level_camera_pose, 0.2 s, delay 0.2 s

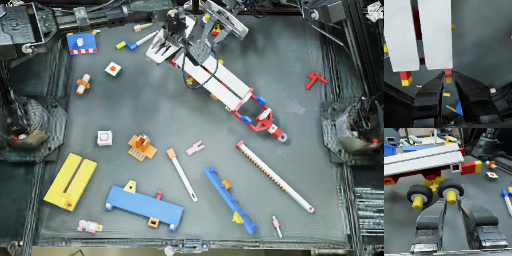R 43 905 605, -62 23 -75, -78 -13 61, 14. L -59 858 532, -3 100 -1, -59 -2 -81, 10. Camera 993, 0 93 35, 100 0 0
R511726401438523425422487561014 L485715383497600499441498419010

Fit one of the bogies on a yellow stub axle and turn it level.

R511727401438523425422487561000 L485715383497600499441498419000
